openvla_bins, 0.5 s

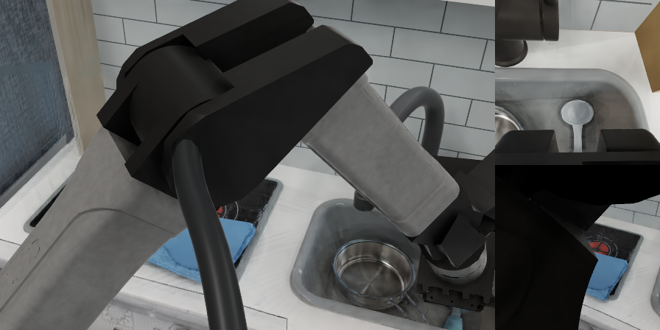R 242 163 700, 36 29 89, 91 11 -41, 8. Camera 570, 0 -80 -60

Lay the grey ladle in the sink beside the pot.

128 128 128 127 129 127 0
